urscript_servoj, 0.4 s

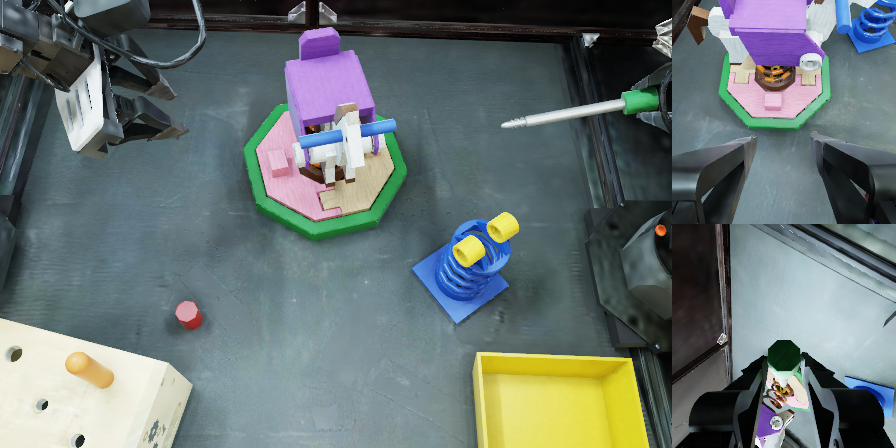R joints -110 -60 61 37 75 -136, 159 -392 182, 43 45 -78, -79 -23 -57, 26. L joints 14 -28 41 6 34 -7, 95 138 218, 21 -65 -73, -95 -30 -1, 35. Camera -261 -11 699, 44 -4 -90, 1 -100 5
servoj([-1.9256, -1.0467, 1.0655, 0.6469, 1.3052, -2.3814]) # right
rq_move(144) # right
servoj([0.2427, -0.4950, 0.7124, 0.1023, 0.5999, -0.1270]) # left
rq_move(102) # left

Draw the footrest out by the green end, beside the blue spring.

servoj([-1.8591, -0.9200, 1.0273, 0.5737, 1.3476, -2.4849]) # right
rq_move(255) # right
servoj([0.3112, -0.5239, 0.7402, 0.0180, 0.6461, -0.0314]) # left
rq_move(98) # left
